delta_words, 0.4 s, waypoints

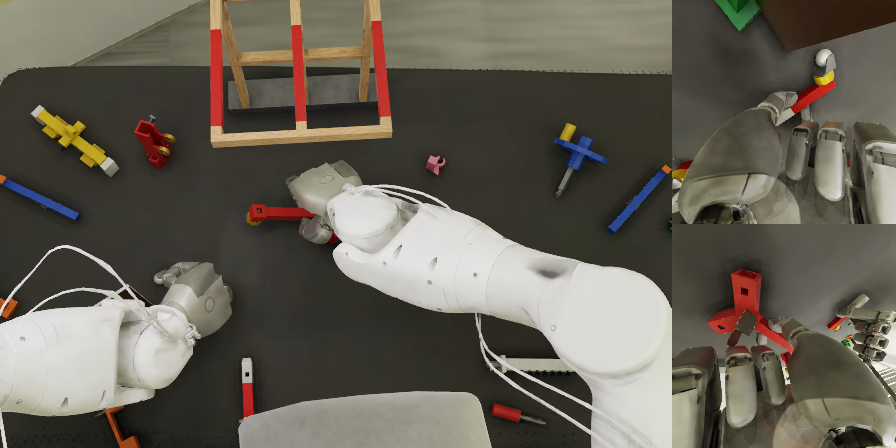R -51 976 346, -22 98 3, 9 5 -99, 11, tips -44 -82 193, -43 -99 194, -28 -73 100, -8 -77 94, 10 -85 84. L -211 1003 224, -36 85 39, 72 -1 70, 14, tips -45 82 191, -46 105 190, -28 77 99, -7 79 94, 11 85 83. Camera 1015, 0 95 32, 100 0 0

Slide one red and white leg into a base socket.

R right 23 up 21 away 8 tipnear 2 tipleft 2 close 11t500500500i500500500 L right 7 up 33 away 24 ccw 6 close 14t500500500
